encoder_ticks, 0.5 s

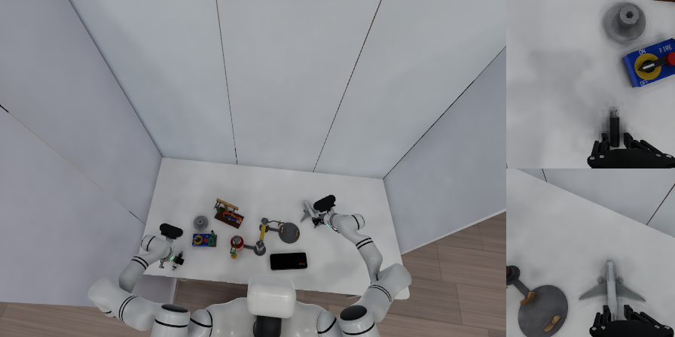R joints 30 89 -111 -70 -125 -59 172, 434 -260 59, 35 17 -92, 45 -89 1, 29. L joints -14 -76 124 83 119 66 -182, 241 379 22, 0 -1 -100, -34 -94 0, 30. Camera 27 21 1349, 46 1 -89, 1 -100 -1
2390,3065,781,1247,621,1376,4002,29,1885,1183,3458,2987,3397,2799,-25,30

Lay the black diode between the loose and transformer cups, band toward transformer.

2390,3065,781,1247,621,1376,4002,28,1880,1167,3465,2964,3404,2787,-14,30
